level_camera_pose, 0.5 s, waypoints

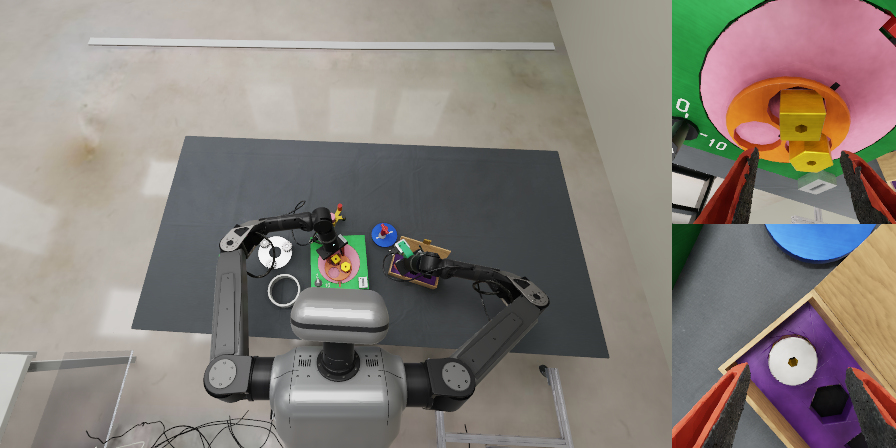R 253 1150 293, -16 94 31, 86 -2 51, 59. L -3 1121 302, 20 94 -28, 80 0 59, 51. Camera 1225, 0 93 37, 100 0 0
R563787323484594531586498551059 L499780326520594472580500559051

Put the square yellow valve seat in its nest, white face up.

R563787323484594531586498551060 L499787326520594473580500560047
